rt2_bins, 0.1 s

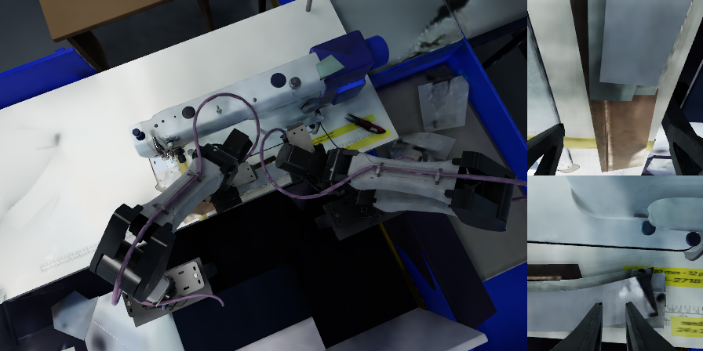R 182 -158 59, 47 5 -88, 7 -100 -2, 17. L 184 65 41, 0 14 -99, -100 -7 -1, 81. Camera 16 5 945, 17 -7 -98, -38 -92 0

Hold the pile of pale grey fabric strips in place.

0 128 128 129 128 127 128 210 127 128 128 129 128 128 27
